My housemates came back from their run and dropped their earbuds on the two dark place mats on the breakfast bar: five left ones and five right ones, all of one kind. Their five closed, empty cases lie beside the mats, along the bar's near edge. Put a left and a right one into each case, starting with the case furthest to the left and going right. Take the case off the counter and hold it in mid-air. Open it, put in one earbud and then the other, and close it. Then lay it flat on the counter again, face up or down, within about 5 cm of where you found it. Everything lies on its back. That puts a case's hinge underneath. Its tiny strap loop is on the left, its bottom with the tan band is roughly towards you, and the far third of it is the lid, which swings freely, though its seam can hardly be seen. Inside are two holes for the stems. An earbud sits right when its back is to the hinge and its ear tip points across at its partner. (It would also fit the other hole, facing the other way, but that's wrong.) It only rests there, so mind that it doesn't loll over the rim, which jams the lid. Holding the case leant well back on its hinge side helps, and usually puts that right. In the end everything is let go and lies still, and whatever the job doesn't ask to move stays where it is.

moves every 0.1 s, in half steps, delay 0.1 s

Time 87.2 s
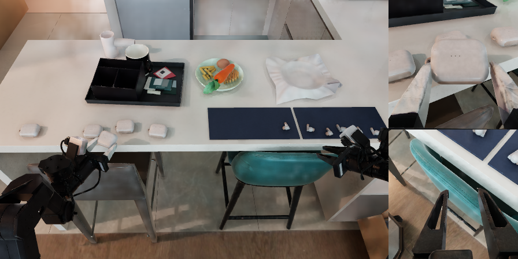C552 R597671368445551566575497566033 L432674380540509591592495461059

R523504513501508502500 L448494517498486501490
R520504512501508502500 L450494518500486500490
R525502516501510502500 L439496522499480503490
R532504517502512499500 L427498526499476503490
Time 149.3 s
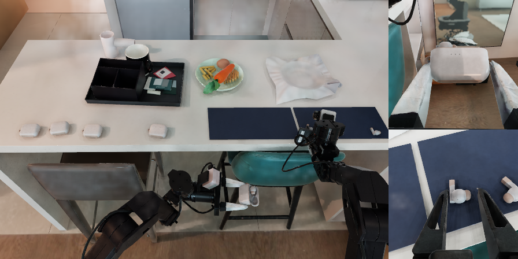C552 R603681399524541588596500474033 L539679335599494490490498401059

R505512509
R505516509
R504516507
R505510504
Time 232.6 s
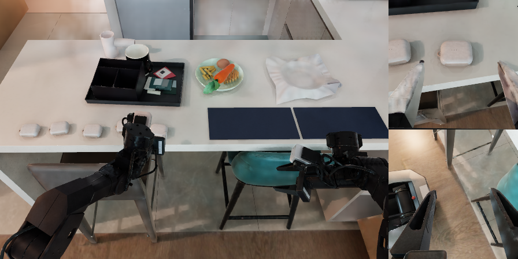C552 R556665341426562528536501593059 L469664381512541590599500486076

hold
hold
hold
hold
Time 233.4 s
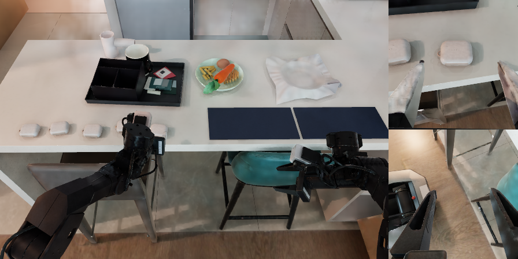C552 R556665341426562528536501593059 L469664381512541590599500486076

hold
hold
hold
hold
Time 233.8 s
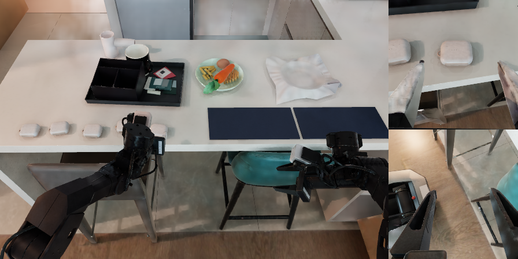C552 R556665341426562528536501593059 L469664381512541590599500486076

done
